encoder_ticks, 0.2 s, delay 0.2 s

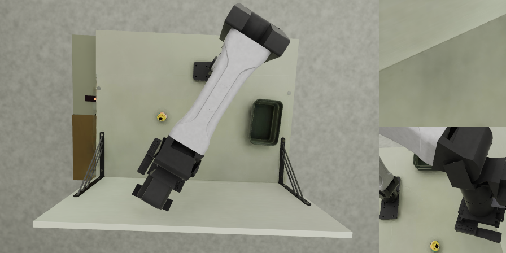R joints -29 89 80 -56 1 -4, 286 -161 161, 36 -21 -91, -43 -90 4, 74. Camera 154 -112 717, 8 1 -100, -4 100 1
1723,3062,2956,1409,2057,2006,74

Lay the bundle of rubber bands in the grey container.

1499,3211,2947,1285,2052,1953,74
